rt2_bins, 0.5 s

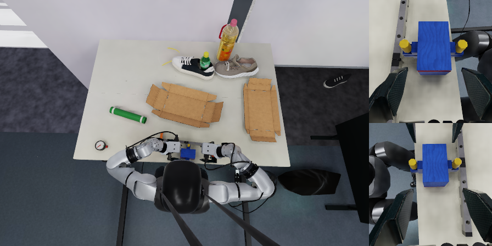R 175 -88 99, 3 68 -73, 100 -4 1, 59. L 179 24 61, -3 -71 -70, -100 4 0, 68. Camera 14 4 1000, 33 0 -95, 6 -100 2

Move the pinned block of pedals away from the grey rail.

0 128 128 128 128 127 128 70 127 118 118 128 128 128 42
